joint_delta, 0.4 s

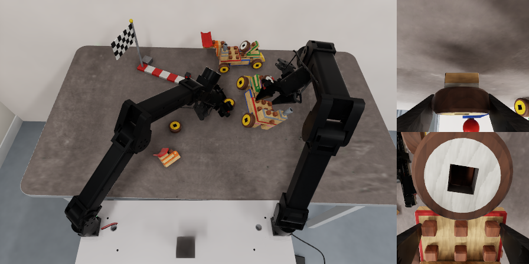R joints -9 116 107 -81 -32 -20, 398 -281 162, 7 52 -85, 18 -84 -51, 77. L joints -42 150 130 -28 17 -161, 467 -163 55, 28 -64 -71, 91 41 0, 51. Camera -142 -32 836, 52 -1 -86, 0 -100 1

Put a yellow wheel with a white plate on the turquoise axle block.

R500500500500500500459 L500491512482500500459
